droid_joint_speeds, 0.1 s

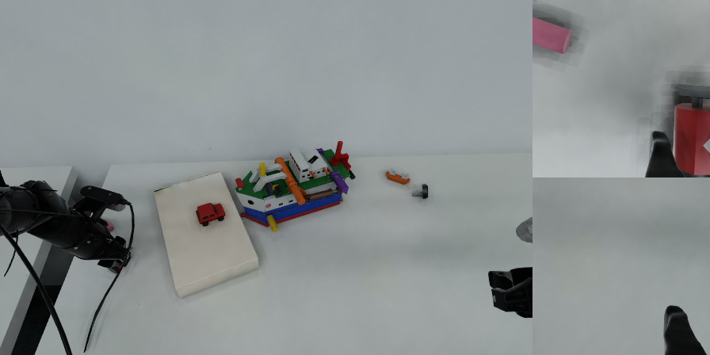R joints 5 51 -28 0 33 -1, 233 -276 173, 61 5 -79, 8 -100 0, 32. L joints 14 111 -60 -20 34 51, 362 337 32, 23 -10 -97, -39 -92 1, 38. Camera 37 36 585, 68 1 -73, -1 -100 -3

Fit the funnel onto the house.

[0.00, 0.00, 0.00, 0.00, 0.00, 0.00, 0.68, -0.01, 0.09, 0.00, -0.05, -0.09, 0.04, 0.61]
